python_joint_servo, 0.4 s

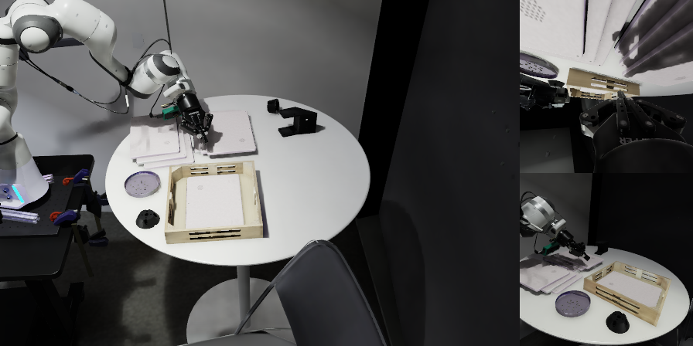R joints 8 23 14 -114 -74 117 128, 641 59 84, 42 -71 -57, 85 52 -3, 2. Camera 828 -1202 1006, 0 76 -65, 100 0 0
arm.servo_j([0.143, 0.397, 0.251, -1.988, -1.289, 2.035, 2.226])
arm.gripper.move(0.002)

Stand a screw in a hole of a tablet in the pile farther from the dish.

arm.servo_j([0.161, 0.431, 0.246, -1.957, -1.324, 2.020, 2.269])
arm.gripper.move(0.000)
